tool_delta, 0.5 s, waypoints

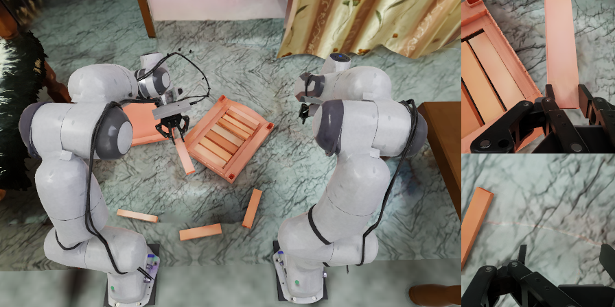R 372 1021 670, 0 99 -12, -99 2 13, 80. L -195 995 567, 20 83 -51, -93 -1 -38, 32. Camera 1114, 1 89 46, 100 -2 0

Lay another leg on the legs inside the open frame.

R497370523494488548499 L458333488533503452469
